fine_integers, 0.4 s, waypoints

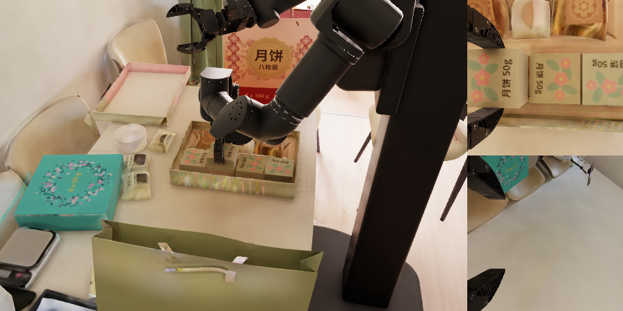R 530 -175 406, 82 58 1, 44 -63 65, 105. L 330 -15 76, 0 0 -100, -1 100 0, 86. Camera 81 1059 966, 15 -76 -63, -98 -19 0
52993,-17521,40602,17180,13312,21851,10520,33022,-1476,7565,-148,31403,-63,8602

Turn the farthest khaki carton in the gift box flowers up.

53006,-17532,40599,17193,13303,21869,10520,33038,-1417,6487,-130,31405,-34,8110
